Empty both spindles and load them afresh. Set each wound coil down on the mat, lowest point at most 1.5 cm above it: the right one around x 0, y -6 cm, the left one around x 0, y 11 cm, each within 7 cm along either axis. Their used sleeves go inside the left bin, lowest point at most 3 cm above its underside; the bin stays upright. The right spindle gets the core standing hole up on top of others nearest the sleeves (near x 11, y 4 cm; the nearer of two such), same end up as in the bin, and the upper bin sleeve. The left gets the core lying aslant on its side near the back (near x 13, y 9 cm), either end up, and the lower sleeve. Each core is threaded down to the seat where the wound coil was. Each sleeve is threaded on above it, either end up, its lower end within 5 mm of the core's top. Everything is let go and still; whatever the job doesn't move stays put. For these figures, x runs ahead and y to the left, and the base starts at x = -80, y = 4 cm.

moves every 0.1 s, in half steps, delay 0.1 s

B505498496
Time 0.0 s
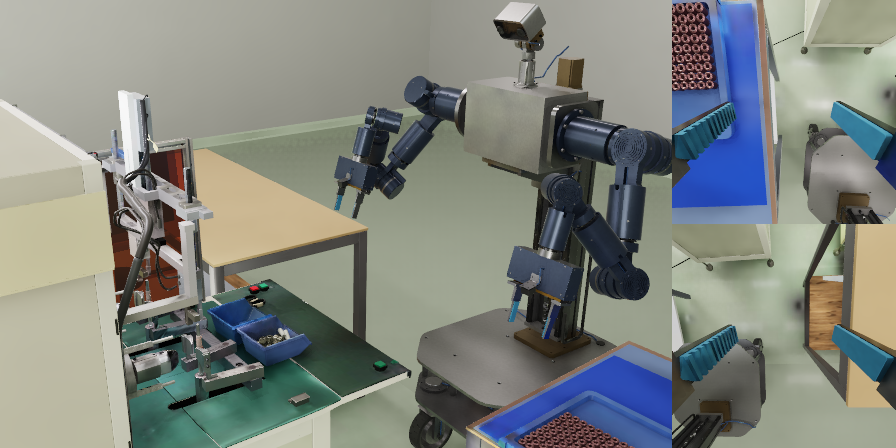C521 R506709825475595482446502584091e531689880 L606710633477596483441501580091e665690651 E500537

R501498496 B509496494
R501498496 B514494492
B517493490
B519492490
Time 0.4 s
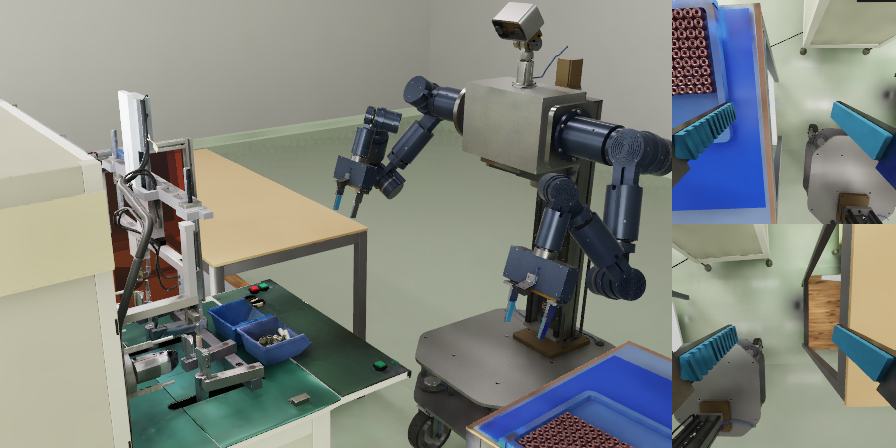C521 R505709826475595483447502585091e530689881 L602710633477596483442501581091e662690650 E500537

B520492490
B520492490
B520492490
B519492490
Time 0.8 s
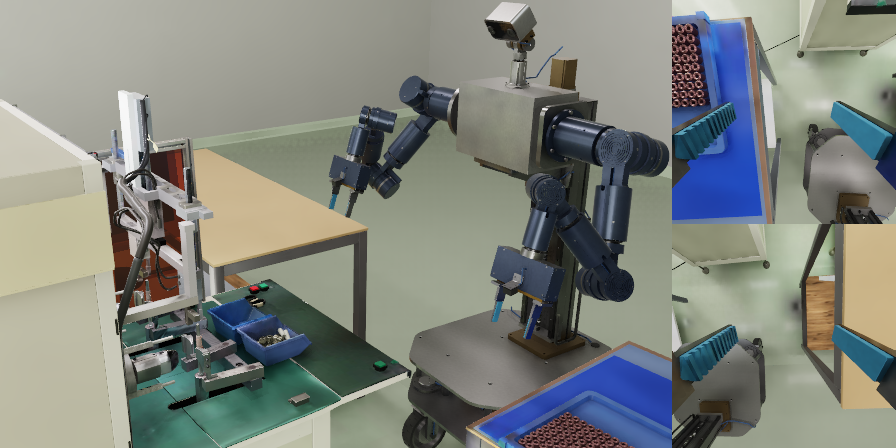C521 R501709828475595483448502586091e527689882 L595710632477596483443501582091e655690649 E500537

B519491490
B519491490
B519491490
B520492490
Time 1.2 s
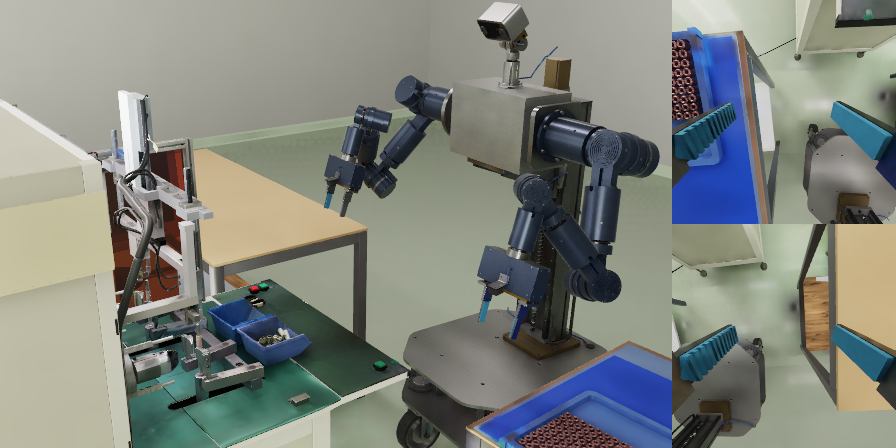C521 R497709830475595484450502587091e524689883 L587710632476596484445501583091e647690647 E500537

B520492489
B520492490
B520492489
B519492490
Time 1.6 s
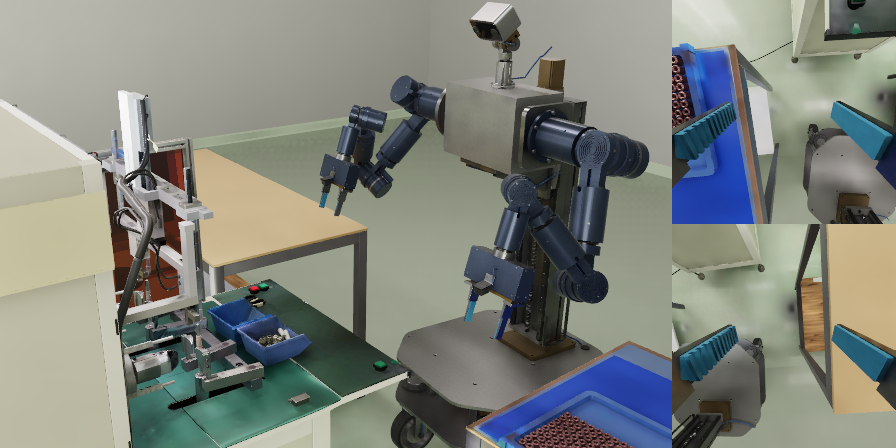C521 R492709831474595484452502587091e521689884 L579710633476596484446501584091e640690646 E500537

B519492490
B519492490
B519491490
B520491490
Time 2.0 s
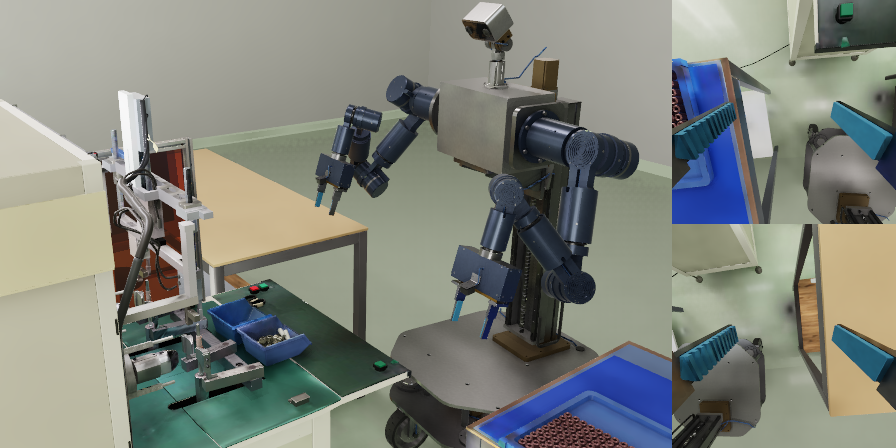C521 R489709833474595485453502588091e518689886 L571710633476596485448501585091e632690646 E500537

B520491490
B520492489
B520492489
B519492490
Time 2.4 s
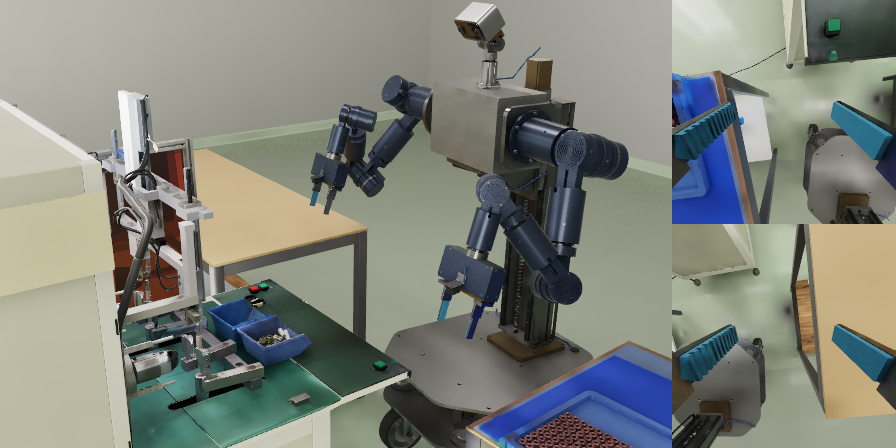C521 R484709835474595485455502589091e515689887 L563710633475596485450501586091e625690645 E500537

B519492490
B519492490
B519492490
B520492490
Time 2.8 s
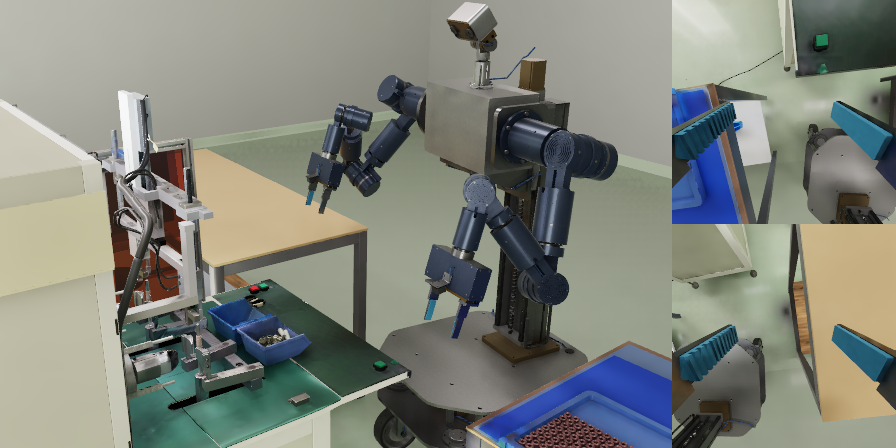C521 R481709837473595486457502590091e512689889 L556710634475596485451501587091e617690644 E500537

B520492490
B520492490
B520492489
B520492489
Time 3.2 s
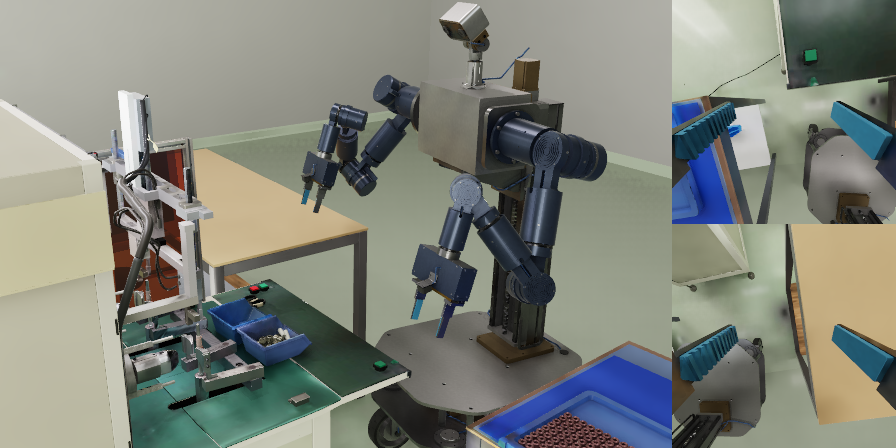C521 R477709839473595486458502591091e510689890 L548710635475596486453501588091e610690644 E500537

B519492489
B519491490
B519491490
B520492490
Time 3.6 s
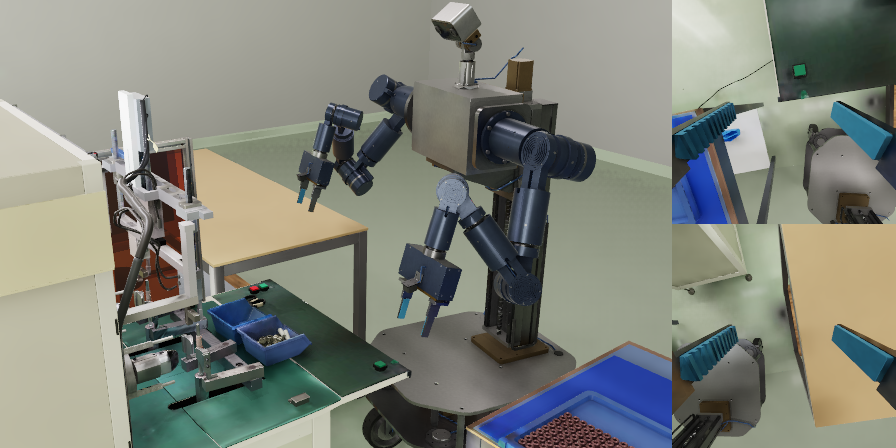C521 R473709842473595487460502592091e507689892 L540710636475596486454501589091e602690644 E500537

B520492490
B520492490
B520492490
B520492490
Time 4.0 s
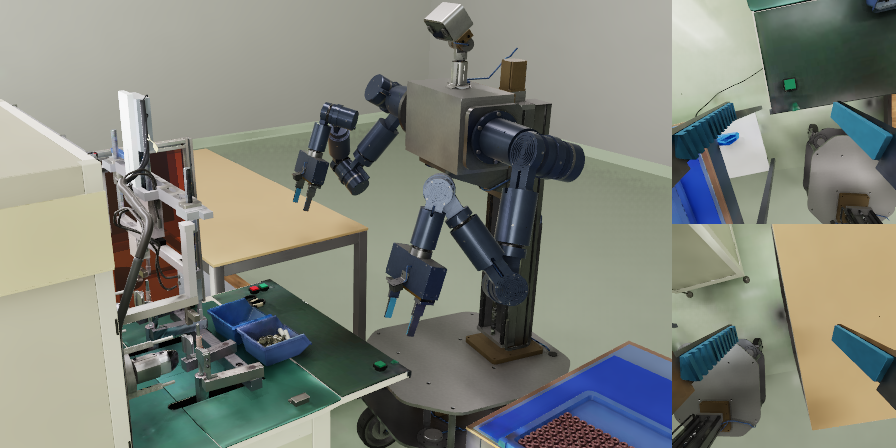C521 R469709844473595487462502592091e504689893 L533710637474596487456501590091e594690644 E500537

B519492490
B519492490
B519492490
B520492489
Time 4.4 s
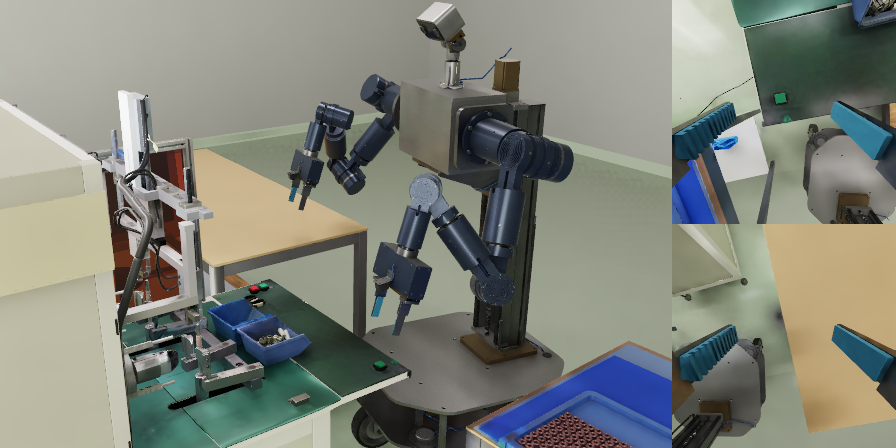C521 R465709846472595488464502593091e501689895 L525710638474596487458501591091e587690644 E500537

B520492489
B520492490
B520492490
B519492490
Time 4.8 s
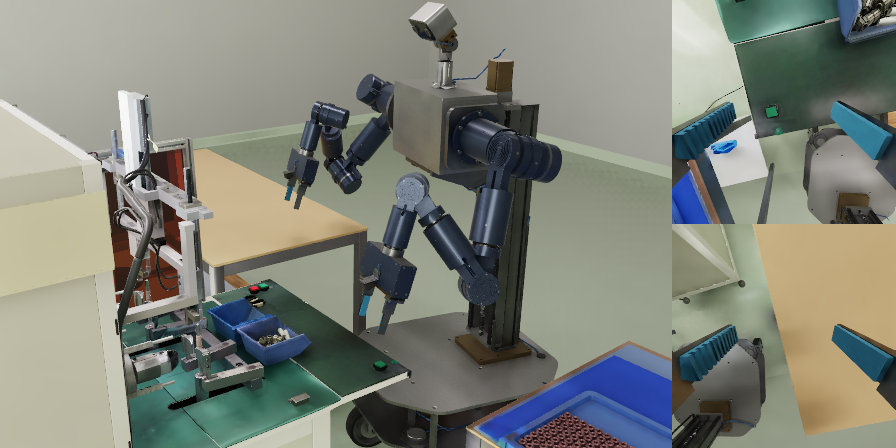C521 R462709848472595488465502594091e499689897 L518710639474596488459501591091e580690644 E500537

B519492490
B519492490
B520492490
B520492490
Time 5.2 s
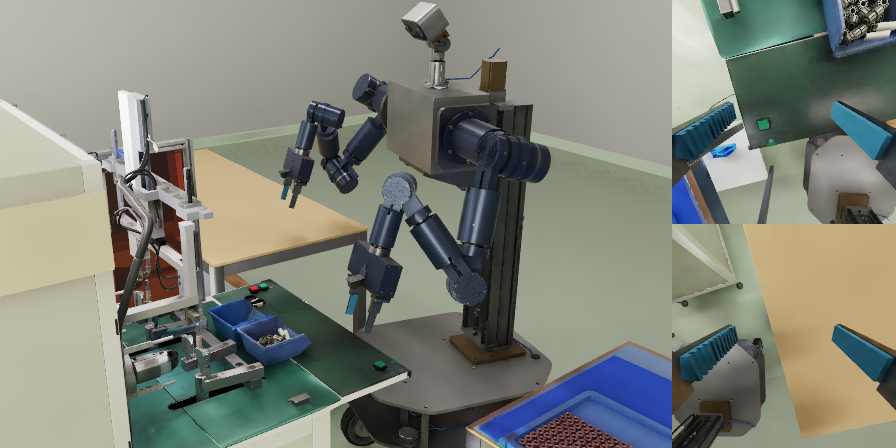C521 R458709851472595489467502594091e495689899 L510710641474596488461501592091e572690644 E500537

B520492490
B520492490
B520492490
B520492489
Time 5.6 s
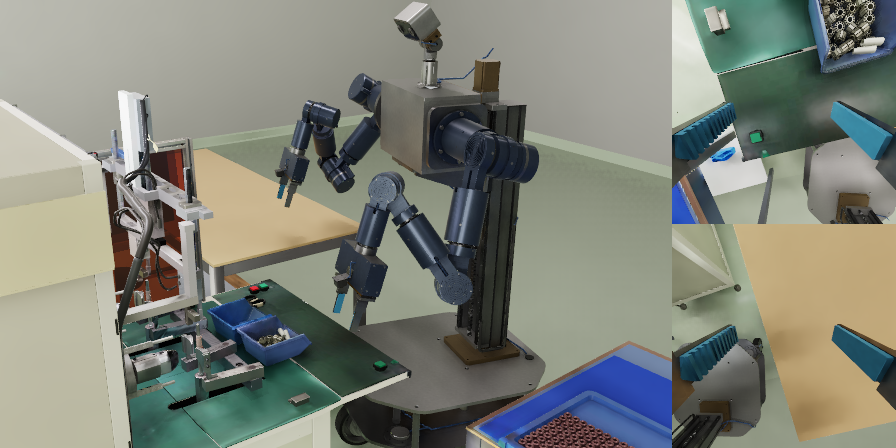C521 R454709854472595489469502595091e493689900 L502710642473596489463501593091e564690645 E500537

B520492489
B520492489
B519492490
B519492490
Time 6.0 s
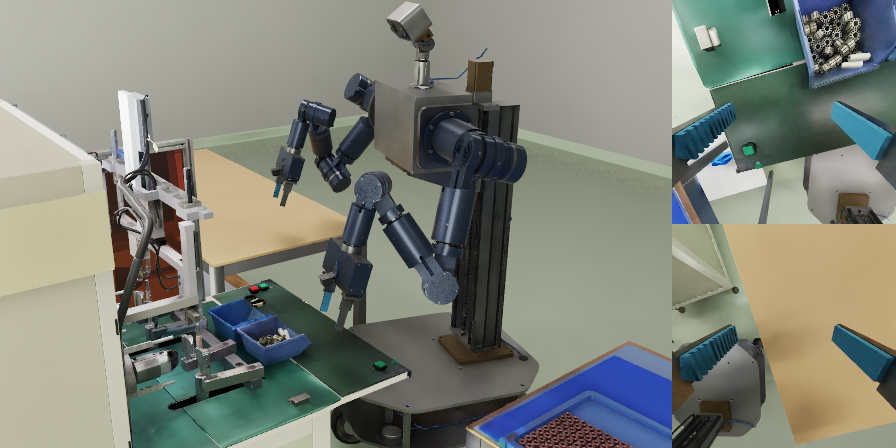C521 R451709856472595490471502596091e490689902 L494710644473596489465501594091e557690645 E500537

B519492490
B520492490
B520492490
B520492490
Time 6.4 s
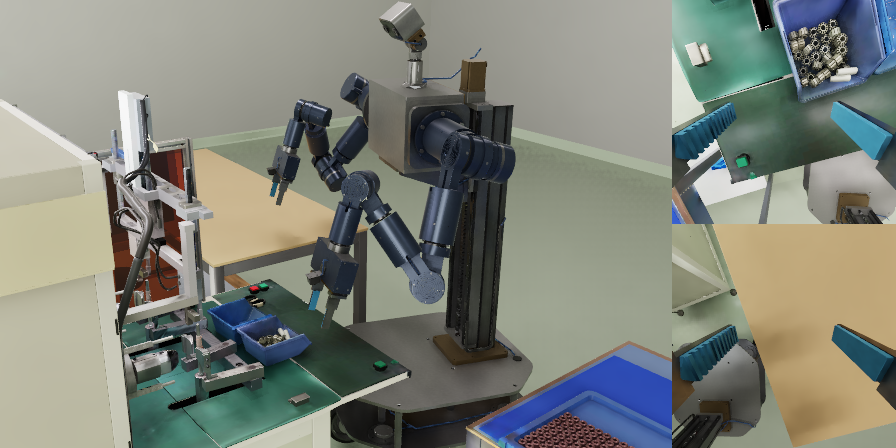C521 R447709859471595490472502596091e487689904 L487710646473596490467501594091e549690646 E500537

B520492490
B520492490
B515494492
B510496495
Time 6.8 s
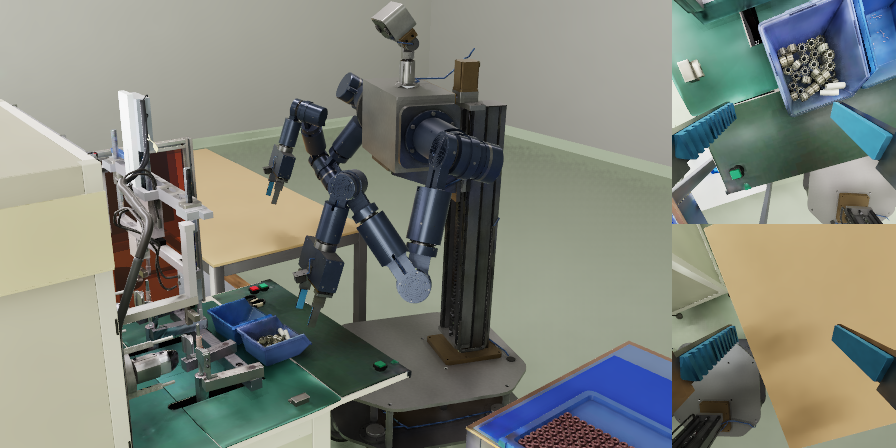C521 R444709862471595491474502597091e485689906 L480710648473596490468501595091e543690647 E500537

B506498497
hold
hold
hold
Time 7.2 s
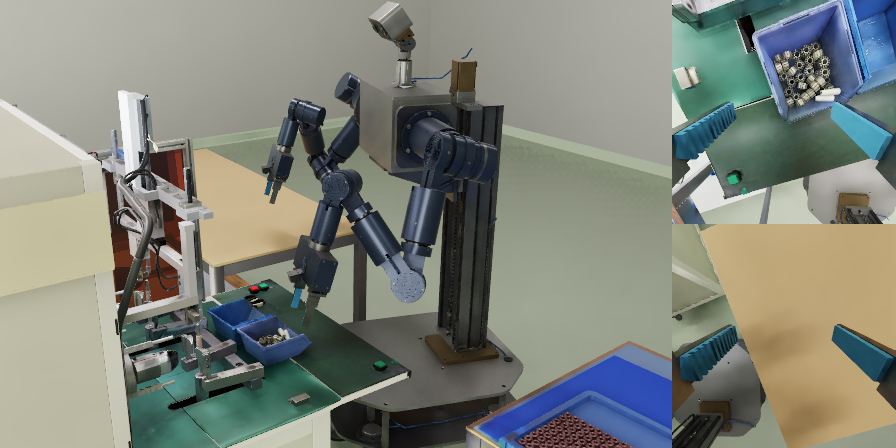C521 R443709862471595491475502597091e484689907 L478710648473596491469501595091e540690647 E500537

hold
L487498503499498504460
L475496508495498509460
L446490515491496518460
L422484520488494528466e490498499
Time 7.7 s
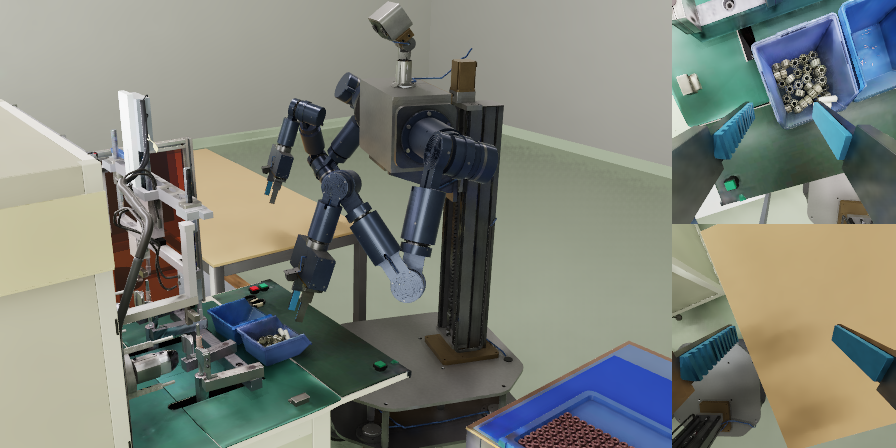C521 R443709862471595491475502597091e484689907 L472709650466593486467502594041e539690648 E500537

L401480527484492535480e488500507
L388478530482492537494
L386476531481492538500
L383474533483492541500
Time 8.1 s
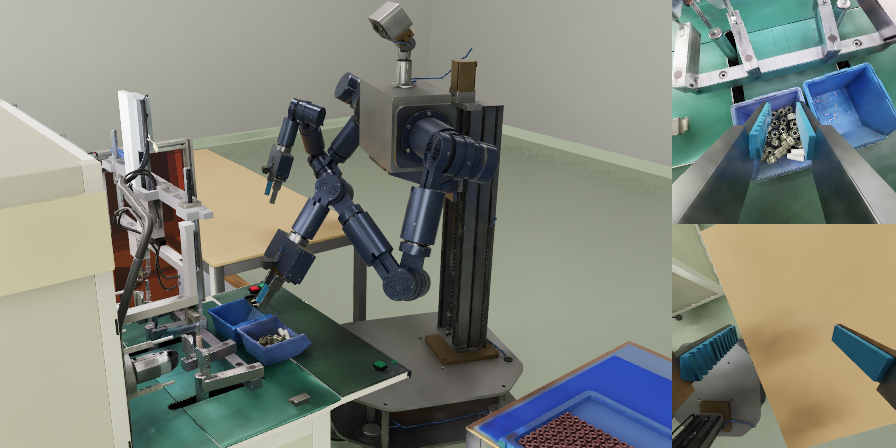C521 R443709862471595491475502597091e484689907 L449704656443578472460503591023e536691652 E500537

L383474533483492541500
L388474532481492538500
L387474534481492538500
L387472534483492541500
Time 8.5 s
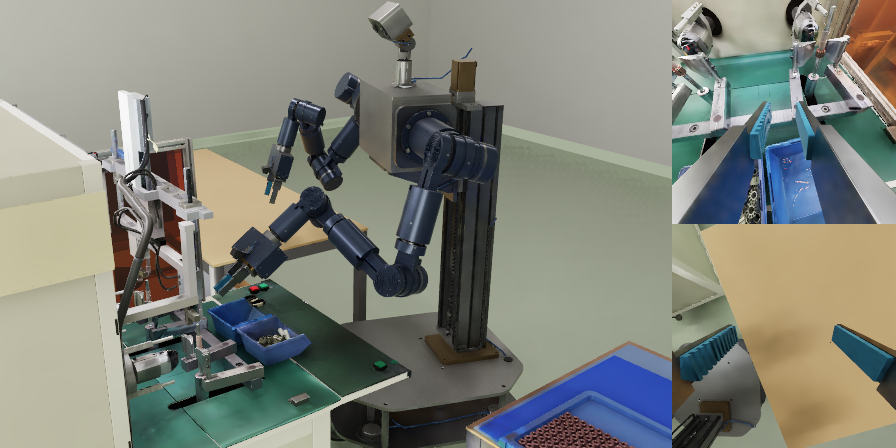C521 R443709862471595491475502597091e484689907 L424699662426553458452502588023e530691660 E500537

L393480527482492535500
L397476522483494531500
L417480509487496524500e465484538
L436488497492498514500e474486528
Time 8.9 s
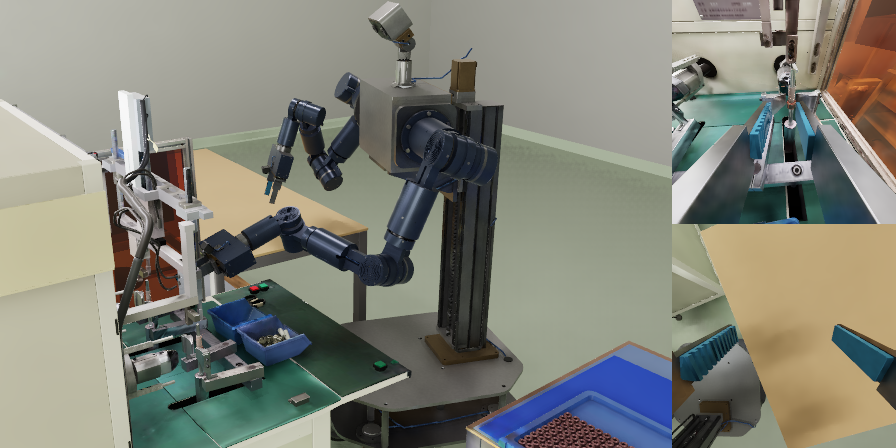C521 R443709863471595491475502597091e484689907 L402695667419529450447500585023e522688668 E500537

L462494494498500508500
L481496493
L491500494
hold
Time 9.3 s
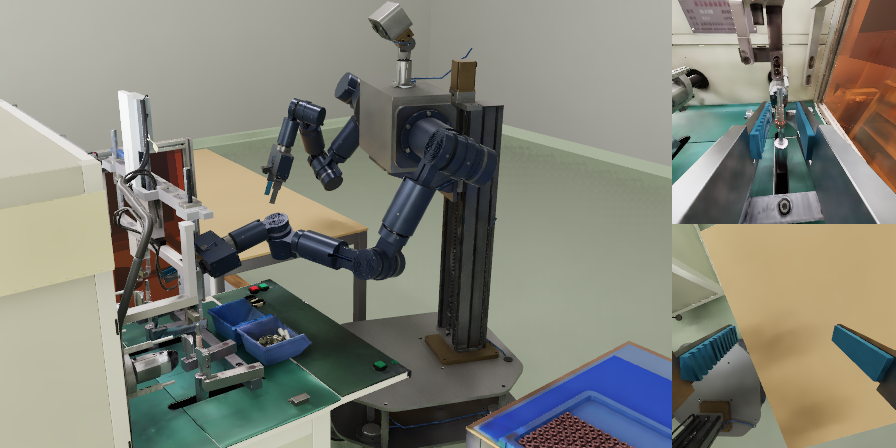C521 R443709863471595491475502597091e484689907 L396694666418526450448499585023e519687671 E500537

hold
hold
L497506497
L491512494
L483522487
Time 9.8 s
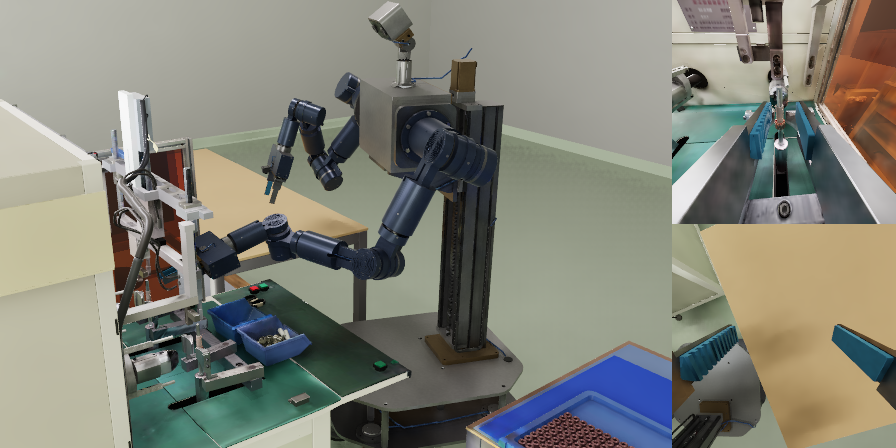C521 R443709863471595491475502597091e484689907 L396695665418526450448499585023e519686670 E500537

L476530481
L479528480
L478522482
L481512487
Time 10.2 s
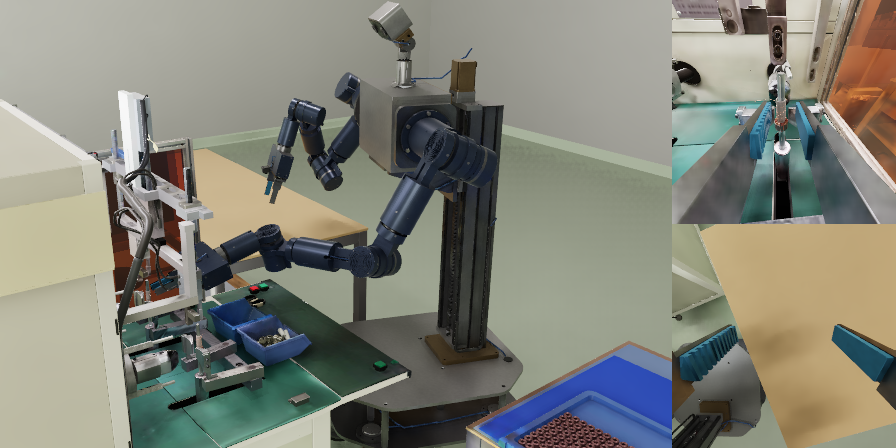C521 R443709863471595491475502597091e484689907 L391701661418526450447499585023e517684670 E500537

L484506490
L489502493
L493502496
L496502499
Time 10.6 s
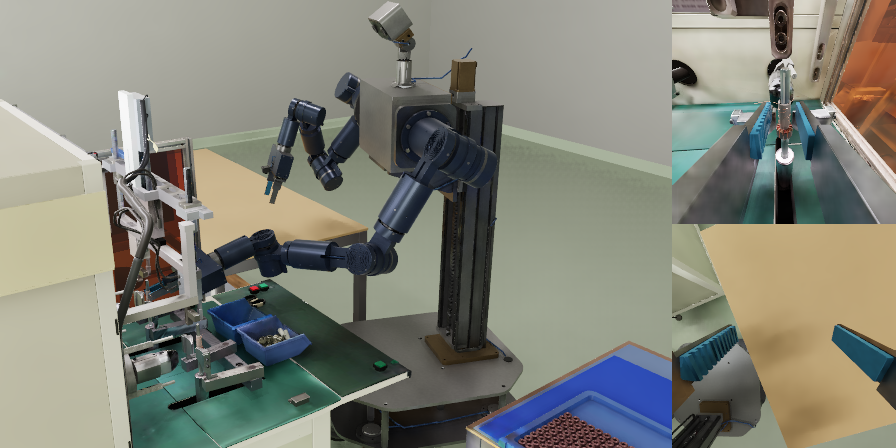C521 R443709863471595491475502597091e484689907 L388702659418526449447499585023e515683669 E500537

hold
hold
hold
L500500500500500500495
L500500500500500500495
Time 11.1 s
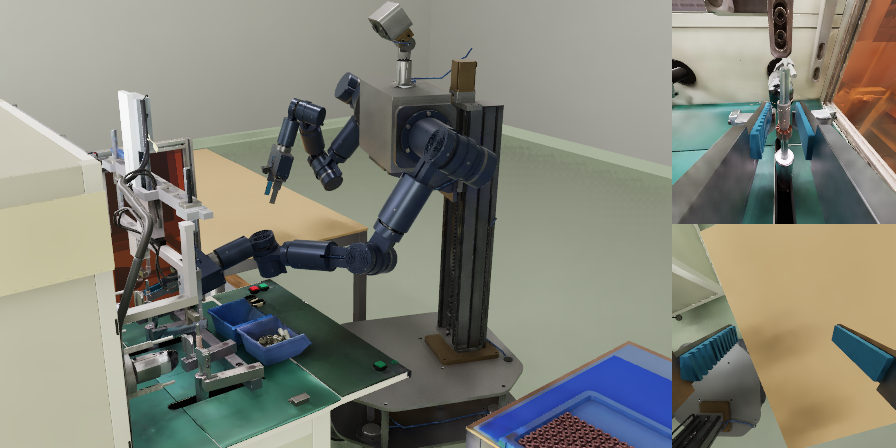C521 R443709863471595491475502597091e484689907 L388702659418526449447499585020e515683670 E500537

L500500500500500500492
L500500500500500500492
L501500498500500500494
L500500500500500500494
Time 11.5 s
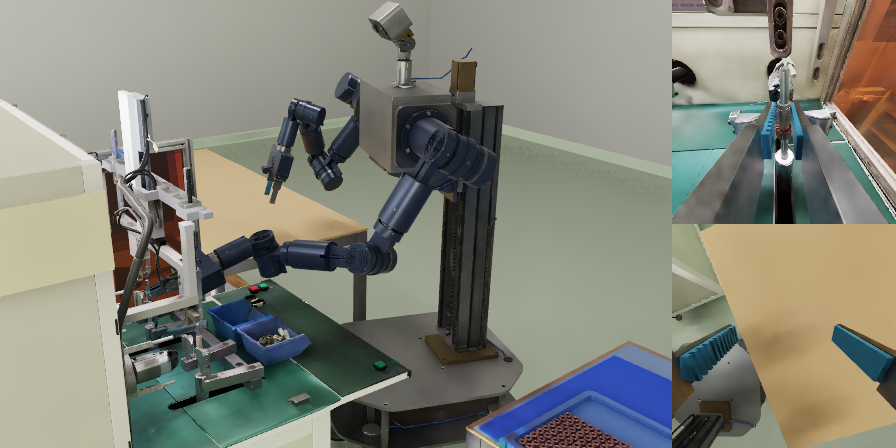C521 R443709863471595491475502597091e484689907 L388702659418526450448499585010e515683670 E500537

L500500500500500500495
L500500500500500500495
L500500500500500500495
L500500500501500498495
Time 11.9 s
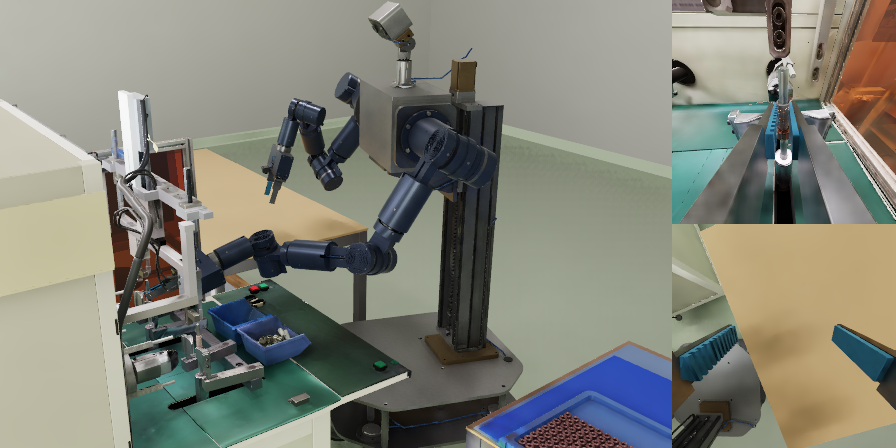C521 R443709863471595491475502597091e484689907 L388702659418526450448499585009e515683670 E500537

L500492500500500500506
L500484500
L500470500
L500454500
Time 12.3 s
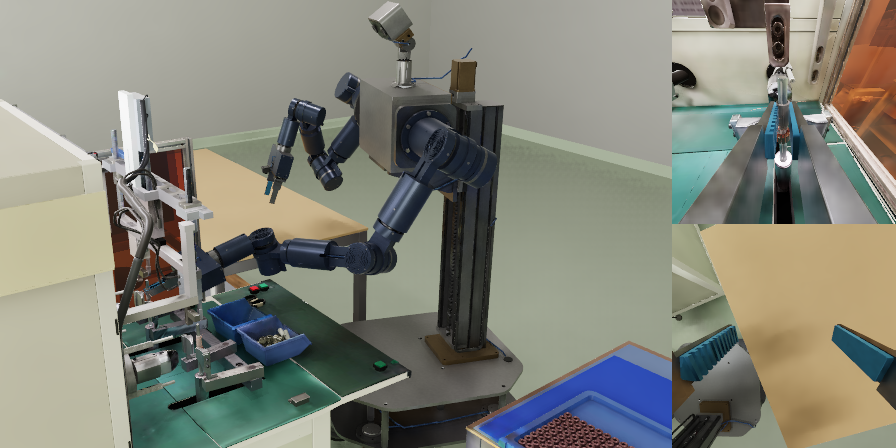C521 R443709863471595491475502597091e484689907 L388699659418526450448499585010e515682669 E500537

L500446500
L500444500
L500452500
L500462500
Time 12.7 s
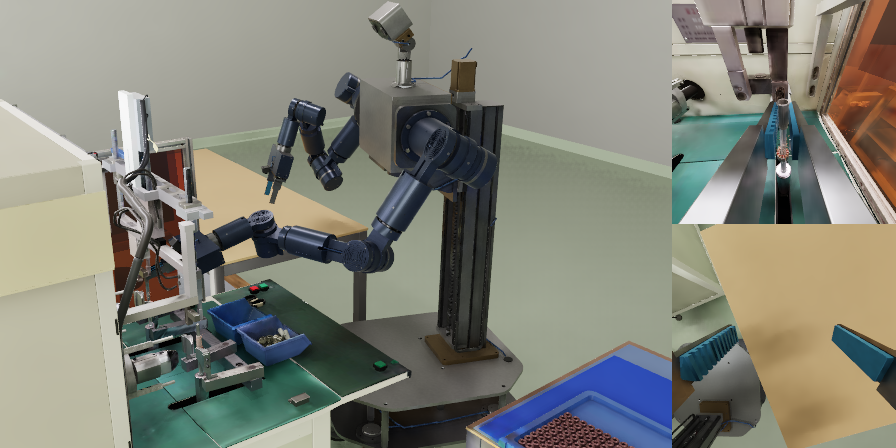C521 R443709863471595491475502597091e484689907 L388687660417526450448499585009e514681669 E500537

L511474507
L521486514
L541502517504498493500
L557514517508498486500
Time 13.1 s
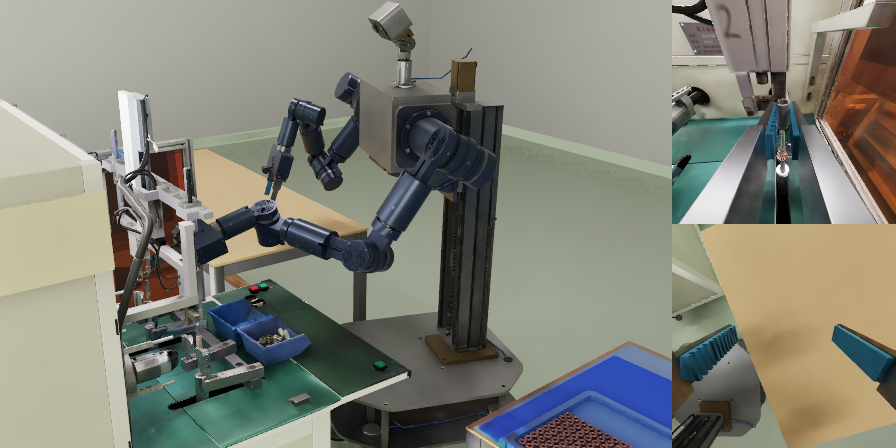C521 R443709863471595491475502597091e484689907 L393683662418527449447499585009e514682669 E500537

L570526508517498476500
L582538495524498465500
L589544486530498458500
L590548481533496455500
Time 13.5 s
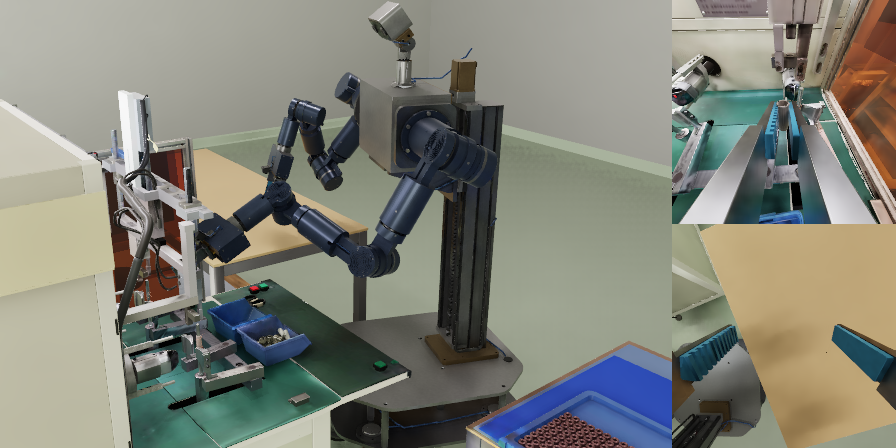C521 R443709863471595491475502597091e484689907 L410691661429554455445499584009e517684669 E500537

L588546480533496455500
L588544480531496454500
L590542481531496453500
L588540482533498455500
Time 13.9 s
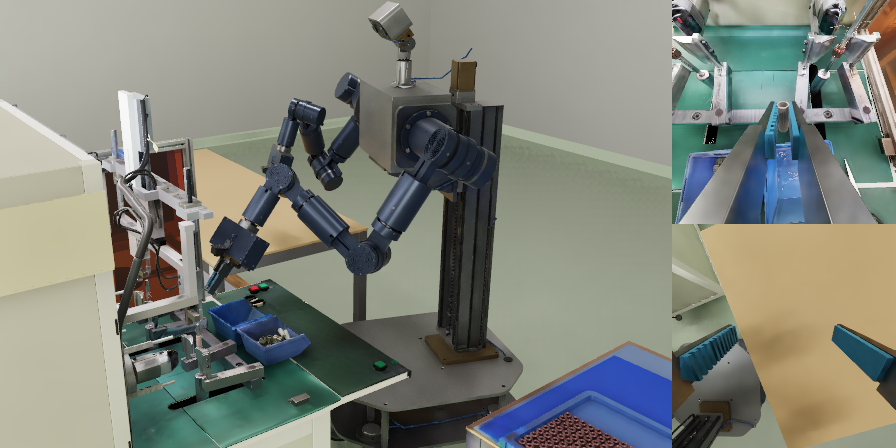C521 R443709863471595491475502597091e484689907 L430701656456584469442499581009e515681668 E500537

L588540482533498455500
L588540482531498454500
L574544485527498462500
L561548487523498469500
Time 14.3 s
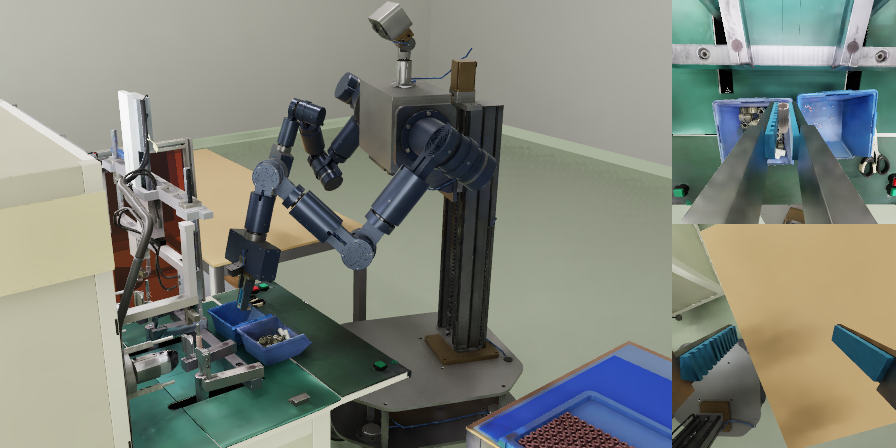C521 R443709863471595491475502597091e484689907 L448710653486599490440499580009e513677665 E500537

L541550492516498479500
L520548495507500489500e515510481
L508536500503502495500e515510483
L504524501
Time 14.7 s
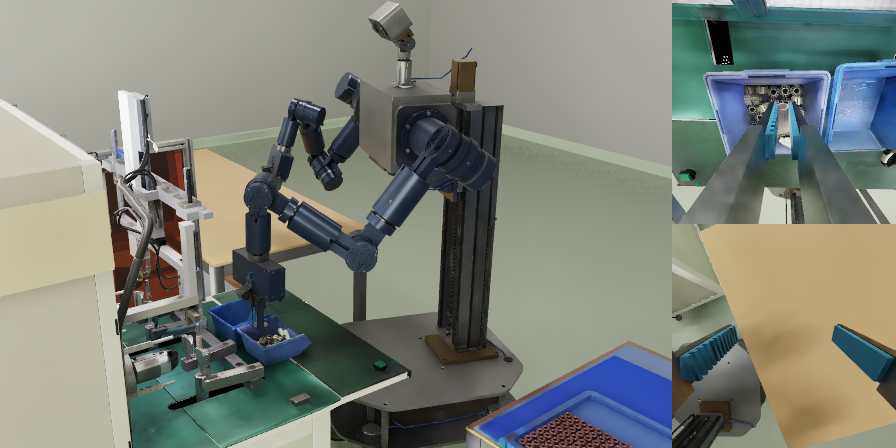C521 R443709863471595491475502597091e484689907 L454720651498600498439500580009e514678662 E500537

L502512501
L500502500
hold
hold
